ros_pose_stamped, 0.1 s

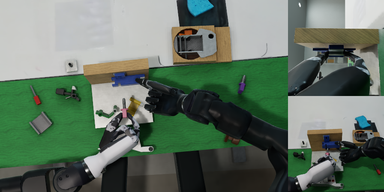R 495 26 98, 45 89 1, 1 1 -100, 28, tips 7 94 173, 8 142 187, -6 94 121, -25 98 124, -43 98 120. L 399 66 142, 96 -4 -28, -3 -100 1, 9, tips 4 121 161, 5 157 166, 14 113 108, 34 116 106, 51 119 104. Camera 306 23 1218, 13 -1 -99, -5 -100 0
right_pose: {position: {x: 0.4945, y: 0.0255, z: 0.0982}, orientation: {x: -0.684, y: 0.160, z: -0.169, w: 0.691}}
right_gripper: {position: 0.0281}
right_thumb: {thumb_x: 0.0065, thumb_y: 0.0944, thumb_z: 0.1727}
right_index: {index_x: 0.0081, index_y: 0.1416, index_z: 0.1868}
right_middle: {middle_x: -0.0064, middle_y: 0.0943, middle_z: 0.1206}
right_ring: {ring_x: -0.0246, ring_y: 0.0977, ring_z: 0.1237}
right_little: {little_x: -0.0429, little_y: 0.0984, little_z: 0.1199}
left_pose: {position: {x: 0.3990, y: 0.0656, z: 0.1417}, orientation: {x: 0.801, y: -0.009, z: 0.599, w: 0.016}}
left_gripper: {position: 0.0094}
left_thumb: {thumb_x: 0.0044, thumb_y: 0.1205, thumb_z: 0.1614}
left_index: {index_x: 0.0052, index_y: 0.1565, index_z: 0.1661}
left_middle: {middle_x: 0.0139, middle_y: 0.1127, middle_z: 0.1083}
left_ring: {ring_x: 0.0345, ring_y: 0.1157, ring_z: 0.1062}
left_little: {little_x: 0.0512, little_y: 0.1194, little_z: 0.1043}

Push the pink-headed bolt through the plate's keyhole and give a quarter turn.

right_pose: {position: {x: 0.4954, y: 0.0237, z: 0.0962}, orientation: {x: -0.685, y: 0.161, z: -0.170, w: 0.690}}
right_gripper: {position: 0.0000}
right_thumb: {thumb_x: 0.0066, thumb_y: 0.0940, thumb_z: 0.1728}
right_index: {index_x: 0.0082, index_y: 0.1414, index_z: 0.1867}
left_pose: {position: {x: 0.4202, y: 0.0676, z: 0.1431}, orientation: {x: 0.799, y: -0.007, z: 0.601, w: 0.011}}
left_gripper: {position: 0.0000}
left_thumb: {thumb_x: 0.0044, thumb_y: 0.1201, thumb_z: 0.1616}
left_index: {index_x: 0.0052, index_y: 0.1568, index_z: 0.1662}
